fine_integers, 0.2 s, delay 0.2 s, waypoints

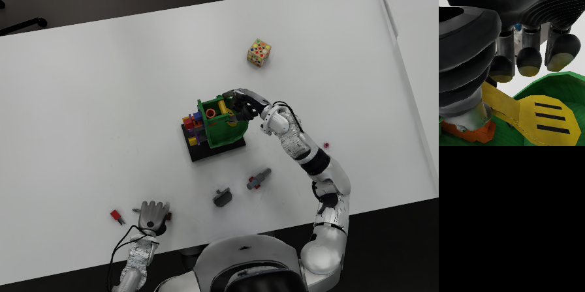R 385 -16 188, -12 82 -55, -99 -15 0, 21, tips -7 -81 132, -9 -116 132, 2 -77 89, 16 -82 84, 33 -86 75. L 163 200 21, -1 -1 -100, 94 -33 -1, 28, tips -6 76 134, -7 117 133, 3 80 84, 18 83 80, 32 84 73. Camera 136 38 864, 24 -4 -97, -17 -99 0
38525,-1647,18788,-17688,15136,9448,2131,-747,-8128,13154,-906,-11564,13164,234,-7737,8903,1617,-8159,8383,3290,-8646,7485,16270,19986,2114,-25599,-18208,258,2850,-551,7580,13379,-710,11734,13265,343,7958,8388,1782,8302,8019,3199,8376,7345

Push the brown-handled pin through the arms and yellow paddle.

38504,-1641,18778,-17657,15137,9441,470,-759,-8088,13171,-906,-11563,13164,234,-7737,8902,1615,-8160,8371,3290,-8646,7485,16091,19781,854,-25638,-18186,318,3353,-523,7668,13347,-708,11721,13262,343,7958,8387,1781,8303,8013,3199,8376,7344
